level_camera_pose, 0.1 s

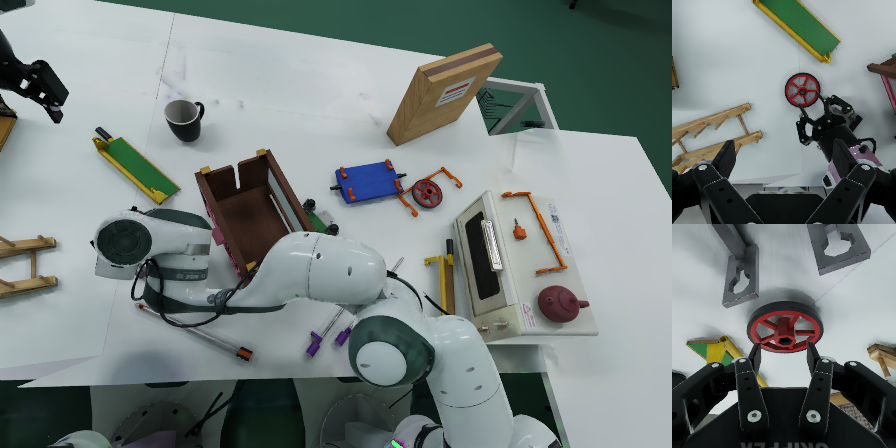R -345 805 341, -37 83 43, -77 -1 -64, 52. L -405 500 390, -2 100 -5, 100 2 0, 88. Camera 868, 17 89 43, 98 -19 0
R414701335463583543423499436052 L399625347498600495600502500088

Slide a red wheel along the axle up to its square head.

R412705338464582544423500437052
